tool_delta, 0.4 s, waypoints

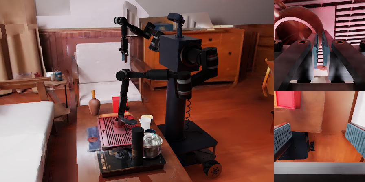R -109 530 2214, 0 100 -4, -29 4 96, 84. L -117 794 1555, -15 99 -2, 13 0 -99, 6. Camera 919, 0 34 94, 100 0 0

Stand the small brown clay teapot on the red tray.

R500500500500500500500 L504500521500500501494
